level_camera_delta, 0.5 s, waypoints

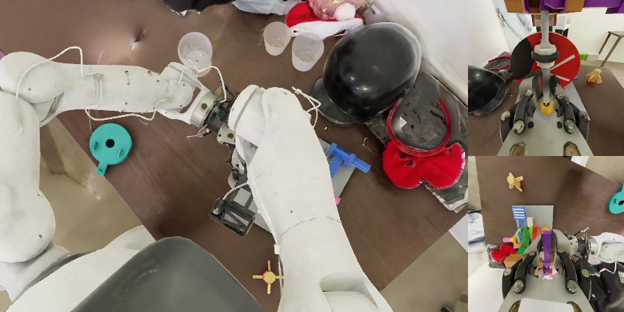R 25 1008 130, -10 96 -25, -87 3 50, 14. L 77 1116 205, 84 -3 -54, -54 0 -84, 14. Camera 1264, 0 98 17, 100 0 0

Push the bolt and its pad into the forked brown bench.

R507500511501499500486 L500500499500500500486
